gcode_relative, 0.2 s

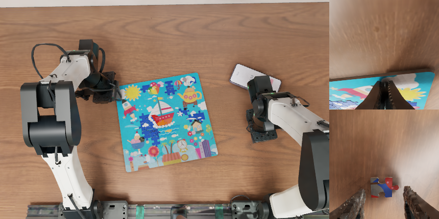R 248 -261 26, -2 -20 -98, -99 -14 5, 42. L 374 202 20, -5 -37 -93, 100 -7 -2, 0. Camera 27 30 890, 33 1 -95, 0 -100 -2

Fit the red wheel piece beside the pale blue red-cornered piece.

T1 G91 G1 X0.0 Y0.0 Z0.0 A-0.2 B0.0 C-0.2 S43.1
